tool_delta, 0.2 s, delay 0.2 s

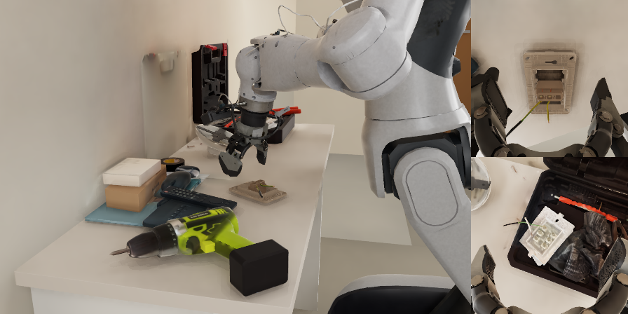R 109 201 1579, -82 57 -5, -7 0 100, 121. L 19 331 1051, -16 98 15, 70 0 71, 96. Camera 388, 0 28 96, 100 1 0

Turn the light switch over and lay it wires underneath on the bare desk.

L497501510500500500499
